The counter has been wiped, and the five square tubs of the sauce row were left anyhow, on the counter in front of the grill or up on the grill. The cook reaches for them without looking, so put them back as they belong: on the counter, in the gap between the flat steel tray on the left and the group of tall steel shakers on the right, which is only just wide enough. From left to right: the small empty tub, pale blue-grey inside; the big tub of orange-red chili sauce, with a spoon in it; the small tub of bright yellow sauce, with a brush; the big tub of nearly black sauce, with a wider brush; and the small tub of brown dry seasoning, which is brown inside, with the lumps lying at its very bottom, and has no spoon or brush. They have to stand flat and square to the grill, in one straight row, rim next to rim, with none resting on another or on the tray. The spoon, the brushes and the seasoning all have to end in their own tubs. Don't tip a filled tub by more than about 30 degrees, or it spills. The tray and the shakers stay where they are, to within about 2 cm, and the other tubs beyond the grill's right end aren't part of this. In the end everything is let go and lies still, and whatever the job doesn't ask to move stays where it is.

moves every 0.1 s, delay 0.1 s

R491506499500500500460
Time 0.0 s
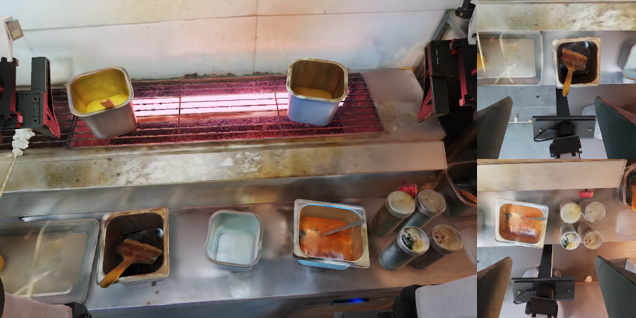C556 R585600339499587549600499504087 L420603333499589545600498505087

R482511499501500501460
R463521497502500502477
R449526495504501503500
R439532491504503504500
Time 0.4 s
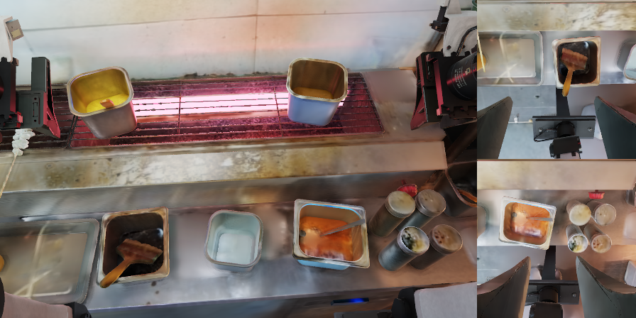C556 R574609339495587549600500509047 L420603333499589545600498505087

R437536491504506505500
R436539492504508506500
R437539493504509507500
R438539494505509508500
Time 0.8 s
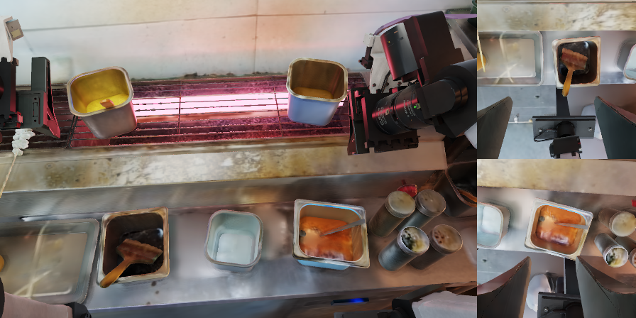C556 R550623336489585552599505513047 L420603333499589545600498505087

R438538494506509508500
R438538494506509508500
R438538495505509508500
R438543496504509507500
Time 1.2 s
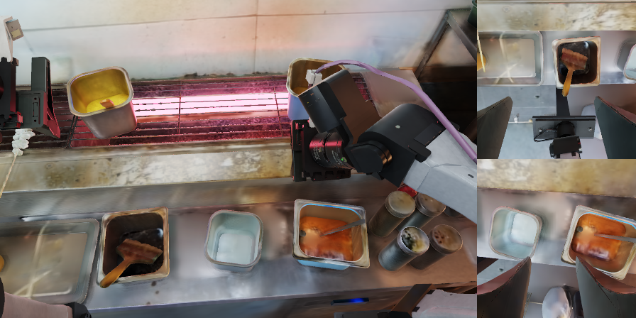C556 R526636333481580557598514514047 L420603333499589545600498505087

R438545496504508506500
R437545496505507506500
R438544497505507506500
R439544496505506506500
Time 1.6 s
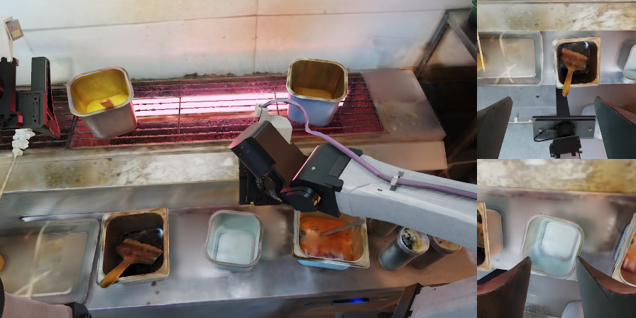C556 R502651331475575561597521514047 L420603333499589545600498505087

R438544497505506506500
R437543496505505505500
R434539498505505506500
R431531502506505507500
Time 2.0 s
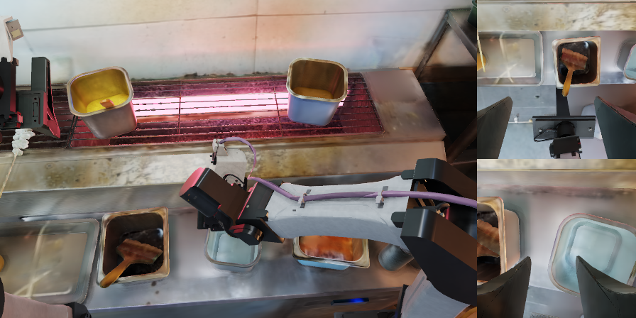C556 R482670327473573562596524514047 L420603333499589545600498505087

R431527503507505508500
R446521503506505507500
R461517503505504505500
R477505505504504504500
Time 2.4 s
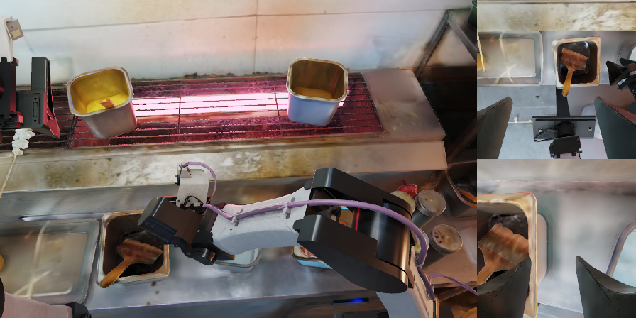C556 R466682326471570565595527514047 L420603333499589545600498505087

R484496507504504504500
R488492505504503504500
R488492504503502504500
R489493504503502503500
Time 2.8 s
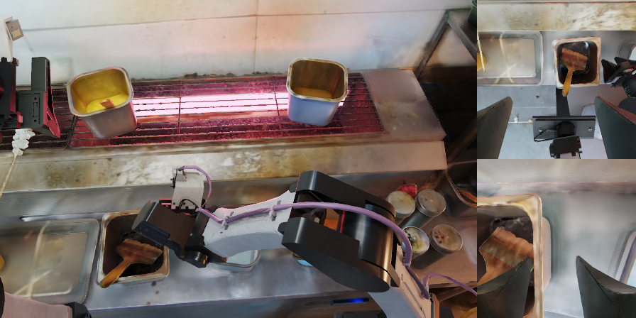C556 R464682327471569566595528513047 L420603333499589545600498505087

R490493503503502503500
R492495502503502503500
R496498501
hold
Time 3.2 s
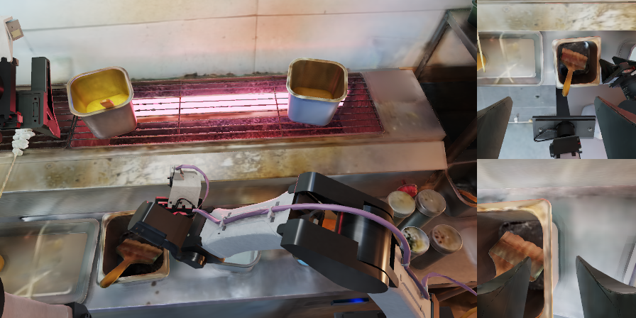C556 R462681327470567568595530512047 L420603333499589545600498505087

hold
hold
hold
R494508498500499501518
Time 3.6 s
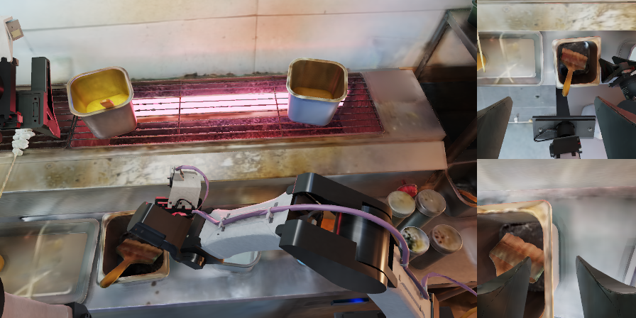C556 R462681327470567568595530512047 L420603333499589545600498505087

R489515496500498501518
R488527495499499500510
R489533495
R491531496
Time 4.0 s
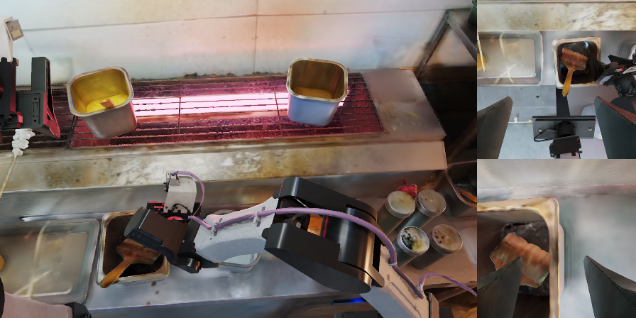C556 R458688327469566568594531513064 L420603333499589545600498505087

R493527498
R493520498
R494516499
R496509499
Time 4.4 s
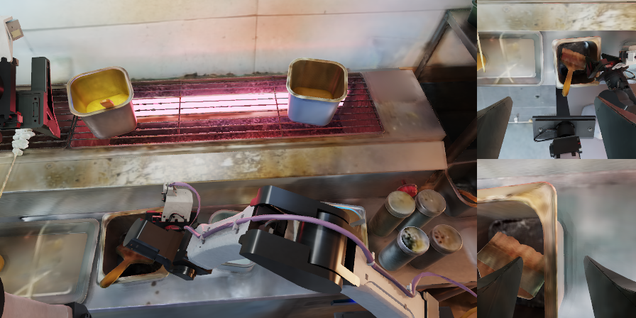C556 R455696326469566568594531512064 L420603333499589545600498505087

R499504499
hold
hold
hold
R499500499501500500460
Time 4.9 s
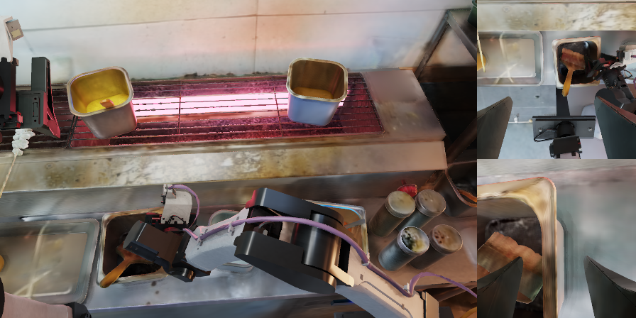C556 R455697326469567568594531512064 L420603333499589545600498505087

R499499499501500500460
R500500499500500500460
R501501500500500500475
R501501500500500500486
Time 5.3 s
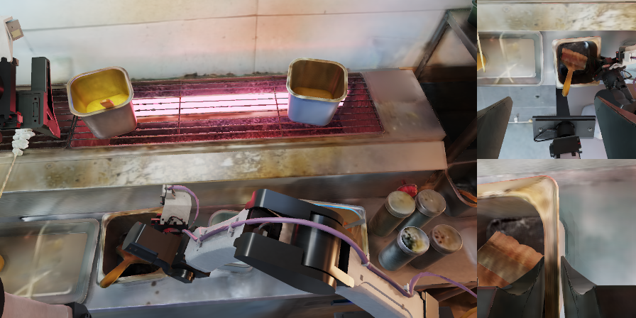C556 R455697326469566569594531513011 L420603333499589545600498505087

R500500500499500500489
R500500500499500500490
R500500500499500500489
hold
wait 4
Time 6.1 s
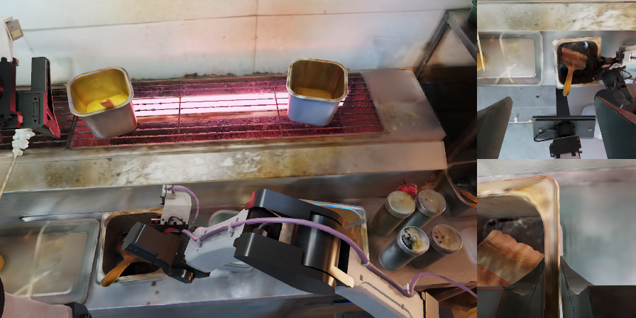C556 R455697326470566569594530513011 L420603333499589545600498505087

hold
R499498500
R499497500
R499491500
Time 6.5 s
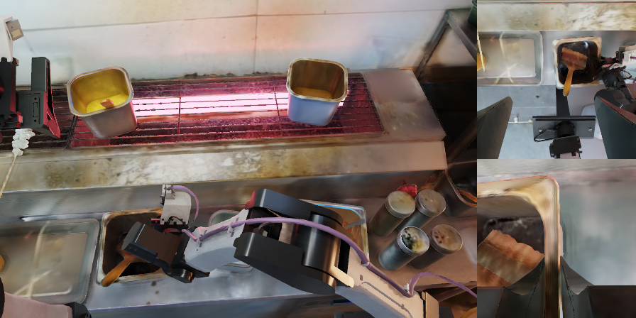C556 R455697326470566568595530513011 L420603333499589545600498505087

R499485500
R499479500
R498473500
R497473500501499503490
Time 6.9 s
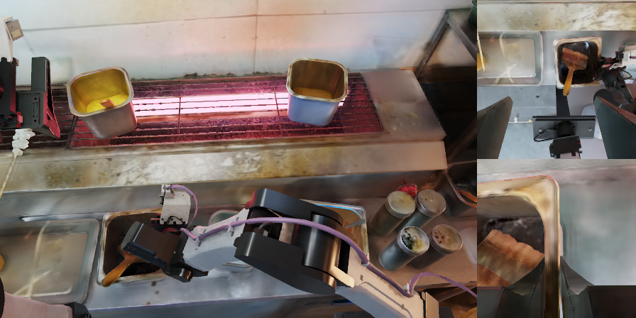C556 R456697325472568568595527512011 L420603333499589545600498505087

R495473502501499505490
R494474502502499505490
R494474502502499505490
R494474502502499505490
R494474502502499505490
R495475502502499504490
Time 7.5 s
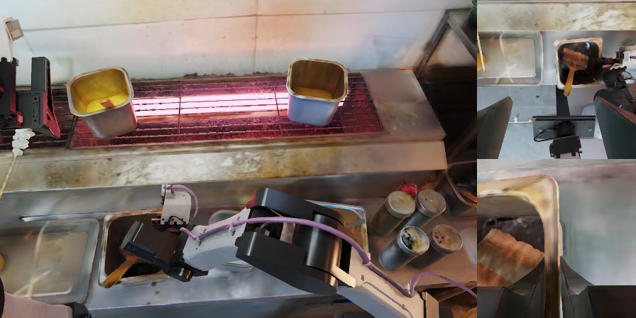C556 R457697325472569567596527512011 L420603333499589545600498505087

R494476504502500505490
R494479505502501505490
R495486504502502504490
R498495502
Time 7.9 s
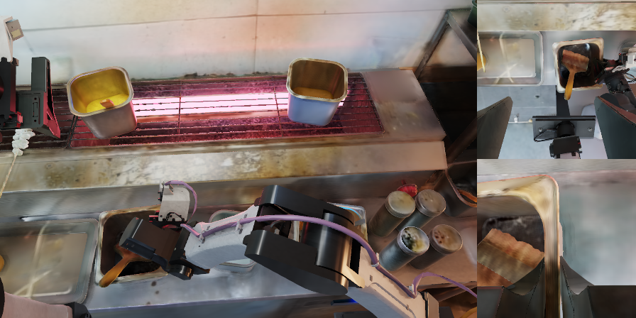C556 R455691325469567567594530514011 L420603333499589545600498505087

R500501502
R501502502
R501502502
R501502502
R501503501
